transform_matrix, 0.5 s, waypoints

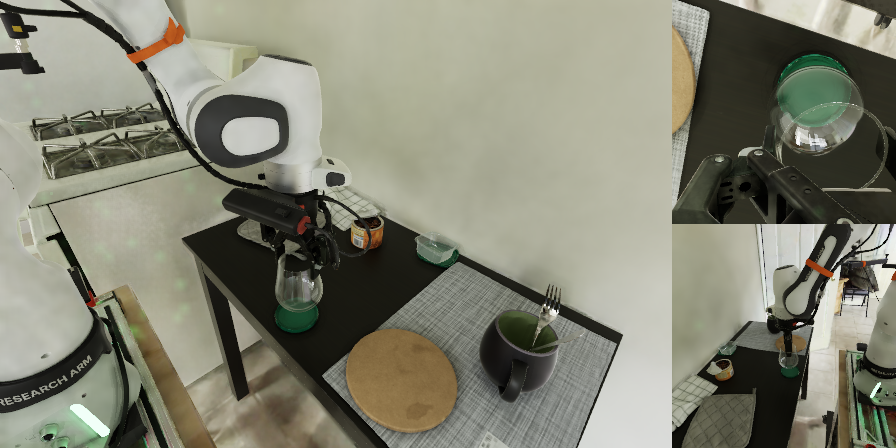R 351 -33 125, -2 0 -100, -30 95 0, 75. Camera 94 -430 518, 56 63 -53, 75 -66 1
matrix: -0.953 -0.303 -0.017 0.351 -0.303 0.953 -0.005 -0.033 0.018 0.000 -1.000 0.125; gripper: 0.075

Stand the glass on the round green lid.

matrix: -0.951 -0.309 -0.001 0.343 -0.309 0.951 -0.003 -0.030 0.002 -0.003 -1.000 0.114; gripper: 0.035
